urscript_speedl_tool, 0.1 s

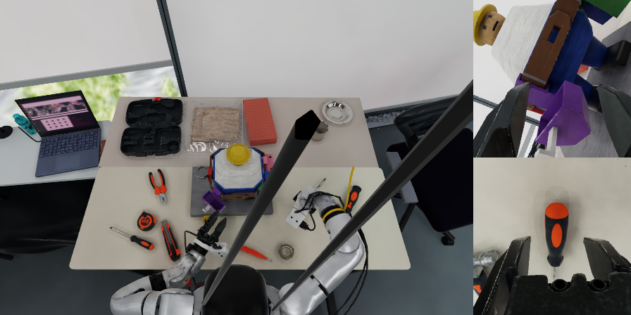R 242 923 323, 14 98 17, -76 0 66, 46. L -50 850 261, 53 -10 84, 37 92 -12, 50. Camera 981, 0 87 49, 100 0 0

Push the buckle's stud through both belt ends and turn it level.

speedl(in_tool([0.000, 0.000, 0.000, 0.00, 0.00, 0.00]), a=5) # right
rq_move(112) # right
speedl(in_tool([-0.037, 0.018, -0.041, 0.18, -0.29, -0.61]), a=5) # left
rq_move(96) # left
